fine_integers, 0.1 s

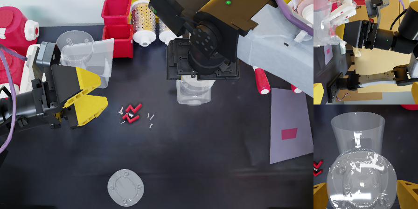R 283 -73 166, 27 -2 -96, 1 -100 2, 70. L 205 103 229, 29 -96 -1, -7 -3 100, 92. Camera -14 4 726, 37 0 -93, 1 -100 0
28269,-7323,16634,30903,200,4276,7012,20489,10284,22854,15785,1790,2912,9174

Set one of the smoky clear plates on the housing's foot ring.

28288,-7108,16448,31059,234,4167,5832,20482,10281,22869,15783,1785,2915,9282
